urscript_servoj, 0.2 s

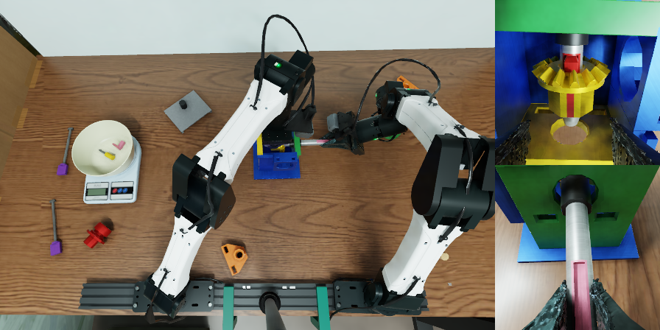R joints -4 125 89 -62 -54 -102, 390 -149 89, -1 82 -58, 100 3 2, 16. L joints -35 137 138 -90 0 54, 384 -7 139, 1 0 -100, -100 -4 -1, 44. Camera 68 33 799, 34 4 -94, 0 -100 -4
servoj([-0.0726, 2.1873, 1.5492, -1.0855, -0.9447, -1.7866]) # right
rq_move(211) # right
servoj([-0.6038, 2.3864, 2.4048, -1.5698, -0.0066, 0.9470]) # left
rq_move(134) # left

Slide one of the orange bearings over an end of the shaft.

rq_move(255) # right
servoj([-0.6332, 2.1927, 2.1863, -1.4965, -0.0411, 0.8838]) # left
rq_move(115) # left
